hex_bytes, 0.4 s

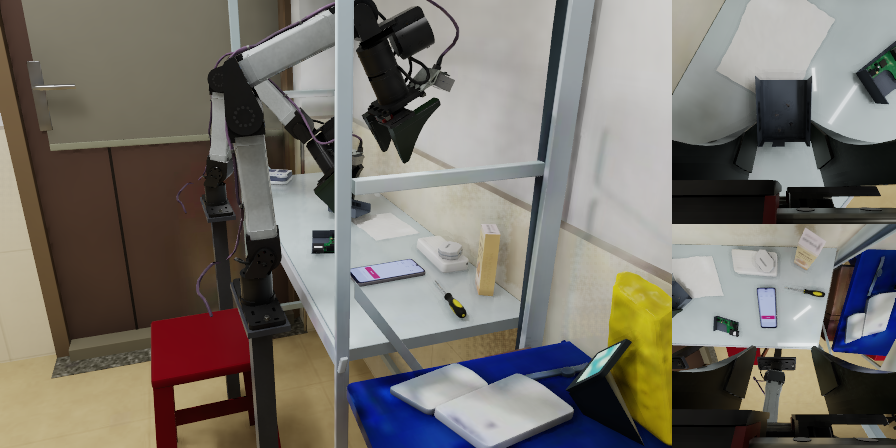R 112 229 980, 43 89 16, 33 1 -94, 87. L 20 490 1414, 53 72 -45, -61 -5 -79, 74. Camera 530, 0 36 93, 100 0 0

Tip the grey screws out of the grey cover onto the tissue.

80080080080080080000070F84C8137E15817FE9D3
